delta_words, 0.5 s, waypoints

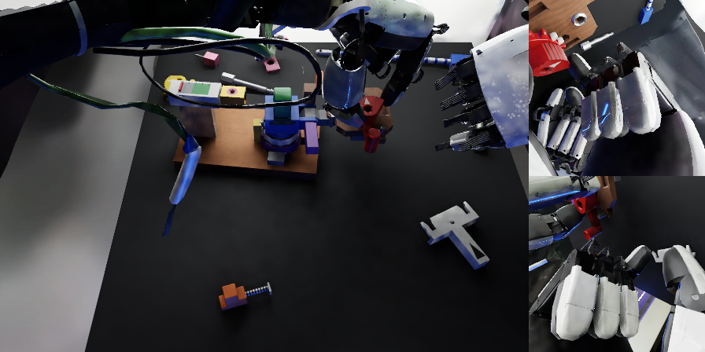R 213 368 294, -2 99 -17, 99 5 16, 14, tips 40 92 66, 43 52 70, 23 74 4, 38 72 -9, 49 71 -26. L 111 370 346, 34 79 -50, 82 1 57, 32, tips 34 -101 75, 34 -42 77, 17 -76 7, 31 -76 -4, 42 -80 -24. Camera 463, -2 83 56, 100 3 0

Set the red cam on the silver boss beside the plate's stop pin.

R right 0 tipaway 0 open 5t500500500i500500500 L right 1 down 4 near 1 tipaway 0 close 32
